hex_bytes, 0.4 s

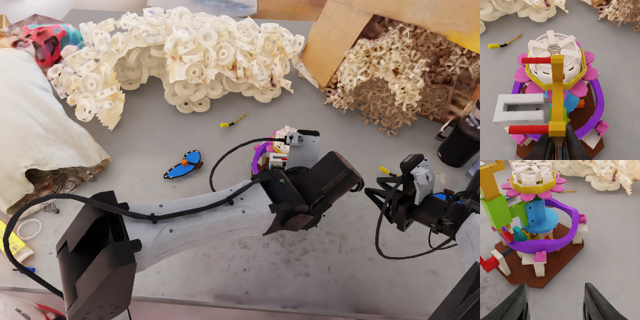R 286 566 378, -61 34 71, 76 0 65, 39. L 110 537 408, 7 52 85, 100 1 -9, 9. Camera 752, 0 78 62, 100 0 0

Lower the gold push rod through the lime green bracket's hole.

80080080080080080097D80082E7FD8597F97CAEE3
